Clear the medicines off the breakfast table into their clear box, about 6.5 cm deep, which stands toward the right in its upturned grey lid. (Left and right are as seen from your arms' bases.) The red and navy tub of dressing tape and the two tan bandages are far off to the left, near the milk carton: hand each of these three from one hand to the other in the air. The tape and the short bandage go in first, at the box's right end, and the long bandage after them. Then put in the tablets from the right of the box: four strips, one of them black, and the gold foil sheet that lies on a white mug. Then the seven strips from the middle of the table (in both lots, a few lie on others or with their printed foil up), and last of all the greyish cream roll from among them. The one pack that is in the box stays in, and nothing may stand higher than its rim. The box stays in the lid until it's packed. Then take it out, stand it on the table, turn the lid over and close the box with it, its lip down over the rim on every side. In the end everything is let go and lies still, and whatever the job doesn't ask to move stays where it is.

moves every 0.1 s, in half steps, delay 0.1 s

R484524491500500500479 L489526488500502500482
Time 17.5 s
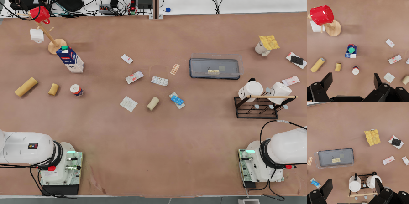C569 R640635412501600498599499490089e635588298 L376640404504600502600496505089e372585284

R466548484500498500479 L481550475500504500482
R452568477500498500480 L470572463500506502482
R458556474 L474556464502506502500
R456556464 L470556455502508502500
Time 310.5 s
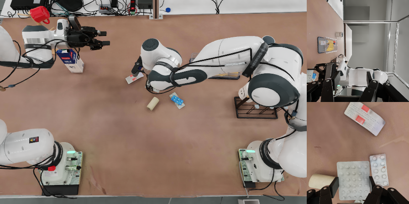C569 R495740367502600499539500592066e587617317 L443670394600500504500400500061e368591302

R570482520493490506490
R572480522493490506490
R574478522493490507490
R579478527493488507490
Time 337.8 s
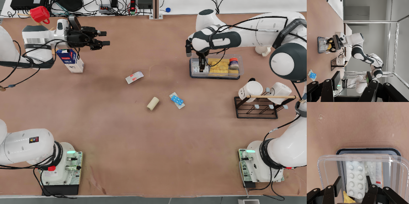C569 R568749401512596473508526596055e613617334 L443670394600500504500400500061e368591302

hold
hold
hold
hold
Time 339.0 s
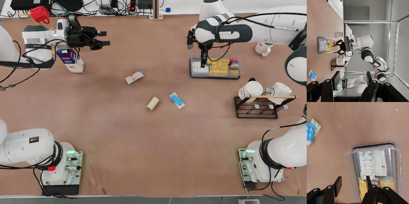C569 R566729397510596475517523596055e615606324 L443670394600500504500400500061e368591302

R447492421515532501500
R451500428515530501500
R451510428516530501500
R451514428516530501500
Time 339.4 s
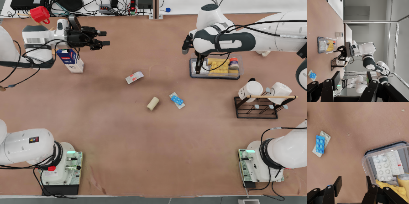C569 R558725383506598479535518592055e615599314 L443670394600500504500400500061e368591302

R449518431516530501500
R447520429515530503500
R445522430515530503500
R445524430515530503500
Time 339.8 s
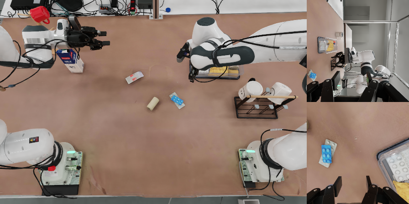C569 R551729372504599485550511586055e613595308 L443670394600500504500400500061e368591302

R443524430515530503500
R443522430515530503500
R444520436515528503500
R458512455513518502500
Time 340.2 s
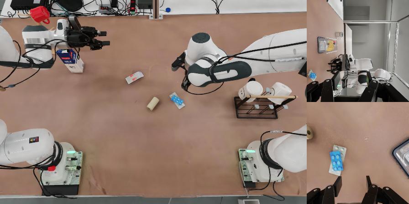C569 R543734360502599490564507576055e611594303 L443670394600500504500400500061e368591302

R464508464513514502500
R468506474513512502500
R471504479513510502500
R474504483512508500500
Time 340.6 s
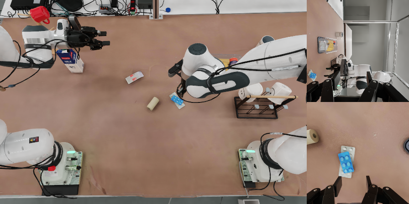C569 R538736352500600493572505569055e610594301 L443670394600500504500400500061e368591302

R475502487512506500500
R478500490510504500500
R478500494510502500500
R479500496510500500500
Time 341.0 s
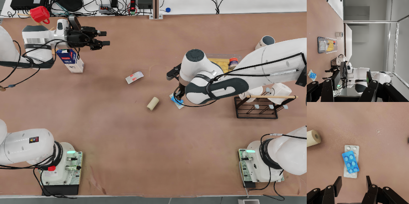C569 R536738348500600495577503564055e608594300 L443670394600500504500400500061e368591302

R479500496510500500500
R479500496510500500500
R482500502508498500500
R485498507508496500500
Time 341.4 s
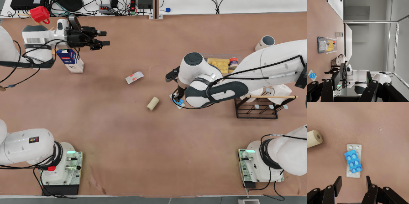C569 R534738346501600496579502562055e608594299 L443670394600500504500400500061e368591302

R488498511506496501500
R488498513506494501500
R488498513506494501500
R488498513506494501500
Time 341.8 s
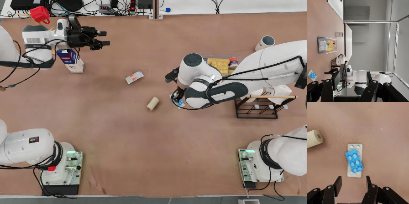C569 R534738346501600497579502561055e608594299 L443670394600500504500400500061e368591302

R490498510506496501500
R491498508
R493500504
R495500503
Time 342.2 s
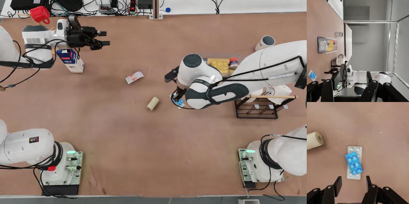C569 R533738347500600500578500563055e608594299 L443670394600500504500400500061e368591302

R496500503
hold
hold
hold
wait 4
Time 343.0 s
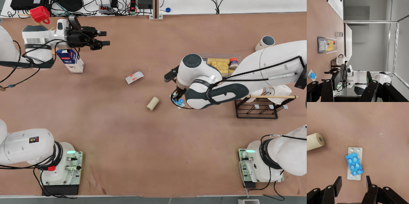C569 R533738347500600500577500563055e607594299 L443670394600500504500400500061e368591302

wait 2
R493528506500500500512
R486552511500500500512
R484552511498500500511
R480562512
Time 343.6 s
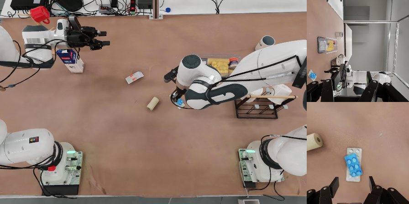C569 R533740348501600501577499563067e606595301 L443670394600500504500400500061e368591302

R480558512
R480554512
R484536509
R487530507
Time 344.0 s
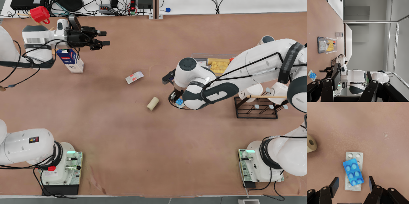C569 R531749349501600499577500563067e602599306 L443670394600500504500400500061e368591302

R491524504
R493522504
R494520501
R494520501
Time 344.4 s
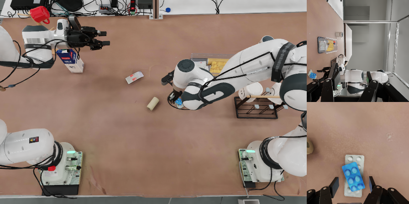C569 R530752350501600499577500563067e600602308 L443670394600500504500400500061e368591302

R494520501
R494522501
R494520501
R496516501
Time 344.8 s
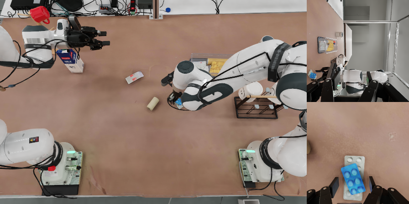C569 R530755350501600499577500563067e598603310 L443670394600500504500400500061e368591302

R496510501
R496504501
R496502501
R496500501
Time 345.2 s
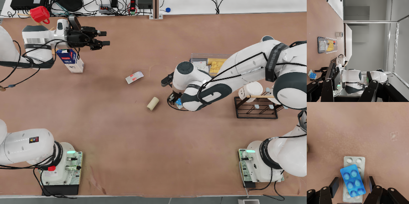C569 R530756350501600499577500563067e598604310 L443670394600500504500400500061e368591302

hold
hold
hold
hold
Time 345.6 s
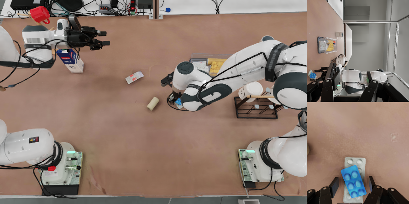C569 R529756350500600499577500563067e598604310 L443670394600500504500400500061e368591302

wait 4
R500500500500500500460
R500500500500500500460
R500500500500500500460
R500500500500500500460
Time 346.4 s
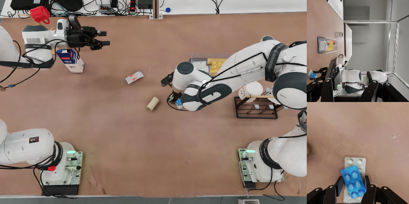C569 R529757350500600499577500563047e598604310 L443670394600500504500400500061e368591302

R502500500500500500460
R502500500500500500460
R502500500500500500460
hold
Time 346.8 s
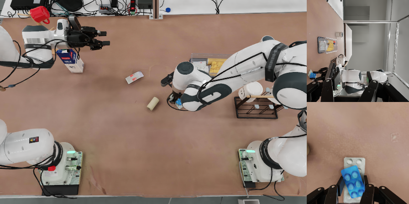C569 R529757350500600500577500563045e598604310 L443670394600500504500400500061e368591302

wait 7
R502472500
R502442502
R516414517498492500490
R531388530496484501490
R548394545492474502490
R558410553488468502490
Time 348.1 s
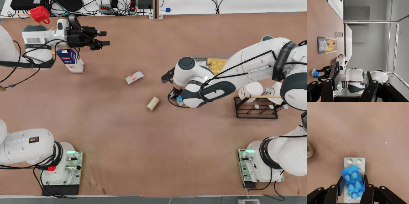C569 R531748355500600501575499566045e601601308 L443670394600500504500400500061e368591302

R562430553486466503490
R559446549486464503490
R551450549484464503490
R543450548485464505490
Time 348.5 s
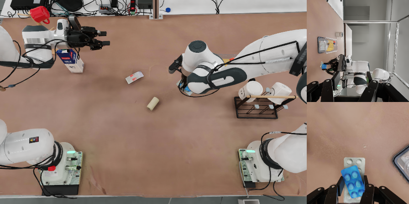C569 R541739365501600498563501578045e609597307 L443670394600500504500400500061e368591302

R539446551485464505490
R538444554483464506490
R537444552483464506490
R536444554483464508490
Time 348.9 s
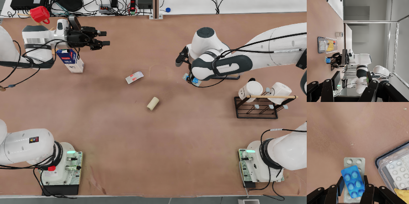C569 R551735376502600494549504587045e613596309 L443670394600500504500400500061e368591302

R536446554483464508490
R531452551484464509490
R529458553484464509490
R530466557482464510490
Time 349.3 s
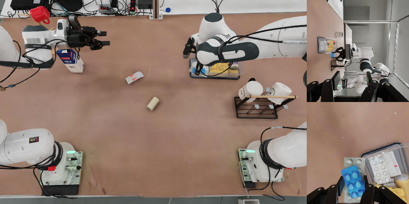C569 R560728386504599490533508594045e617596311 L443670394600500504500400500061e368591302

R515476544484472509490
R514486546484474509490
R514492546484472509490
R515500544486472509490
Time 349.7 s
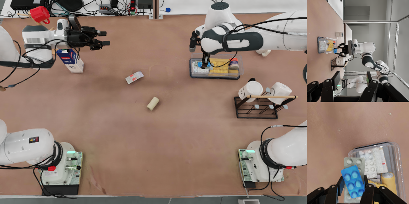C569 R566725393504599487520512597045e619598315 L443670394600500504500400500061e368591302

R515504544487474507490
R509518535489480506490
R506530527491482504490
R499544516491486504490
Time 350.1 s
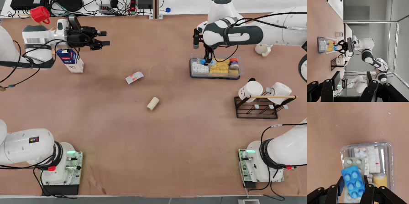C569 R570727399504599484511516598044e620601320 L443670394600500504500400500061e368591302

R494554509493490504490
R489556508495492505490
R487554509497492505490
R487536509497494505490
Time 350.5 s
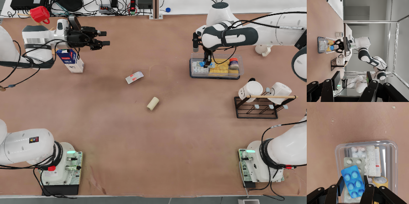C569 R571736400504598481509518598044e619605324 L443670394600500504500400500061e368591302

R487528507497494505490
R485522507499494504490
R486518509499494504490
R485514507499494504490
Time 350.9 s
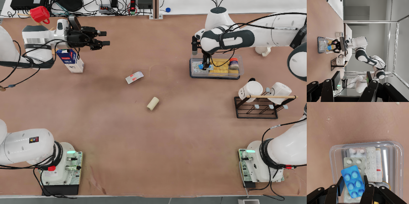C569 R571742400504598481508519598044e619608327 L443670394600500504500400500061e368591302

R485514505498494502490
R483514506498494502490
R482514504498494502490
R480514504
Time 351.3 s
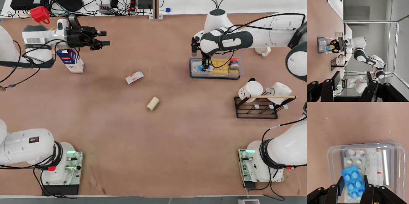C569 R571744399504598481508519598044e618609328 L443670394600500504500400500061e368591302

R481512506
R483506508
R485502507
R487498509
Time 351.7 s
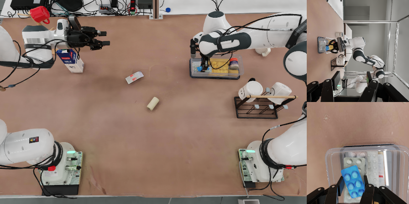C569 R570746399504598481507519598044e618610329 L443670394600500504500400500061e368591302

R487496509
R487496509
R487496509
R489498506
R493498504
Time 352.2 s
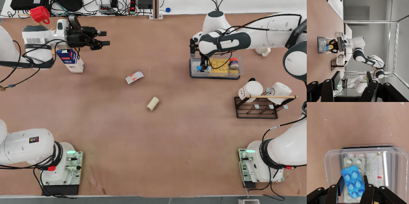C569 R569746400503598481507518598044e617610329 L443670394600500504500400500061e368591302

hold
hold
R503498495
R501498496
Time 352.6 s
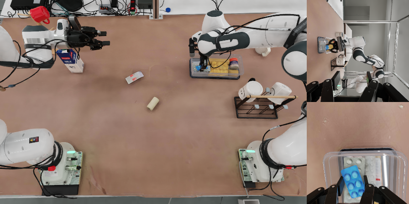C569 R568746400503598481505519598044e617611330 L443670394600500504500400500061e368591302

R499498496
R499498496
R499498496
R497498496
R497498496
R497498496
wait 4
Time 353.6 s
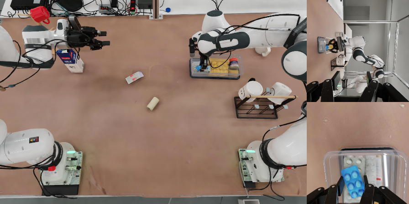C569 R568746400504598480505519598044e617611330 L443670394600500504500400500061e368591302

hold
hold
hold
R502498500500500500514
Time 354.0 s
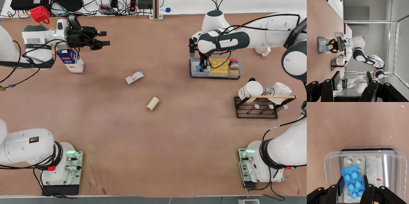C569 R568746400503598480505520598044e617611330 L443670394600500504500400500061e368591302

R502498500500500500509
R502498500500500500509
R502498500500500500505
hold
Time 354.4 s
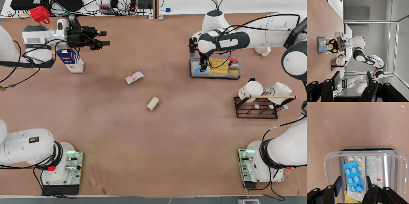C569 R568746400503598480505520598054e617611330 L443670394600500504500400500061e368591302

hold
hold
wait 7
R507462503
R511424506
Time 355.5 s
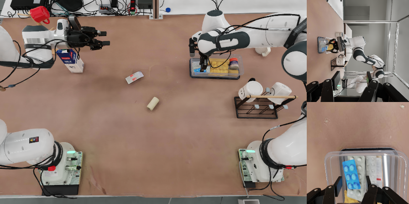C569 R568746400503598480505520598054e617610329 L443670394600500504500400500061e368591302

R475402505504494507500
R433394503505488513500
R405416497505484515500
R394444493505484515500
